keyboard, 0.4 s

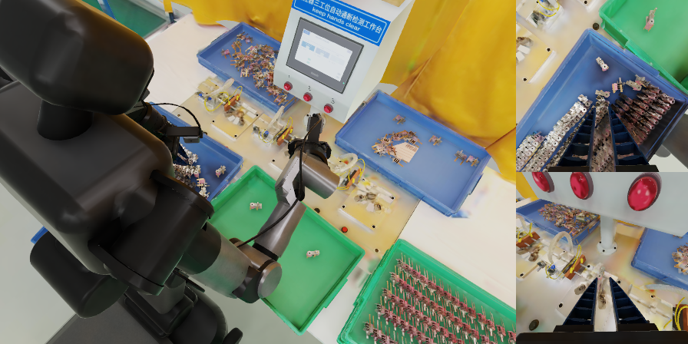R 161 868 610, 12 62 78, 99 0 -15, 21. L -225 872 551, 39 92 1, 3 0 -100, 21. Camera 959, 0 86 50, 100 0 0

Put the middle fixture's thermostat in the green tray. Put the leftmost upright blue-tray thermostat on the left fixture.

R> w5 L> a3 w2
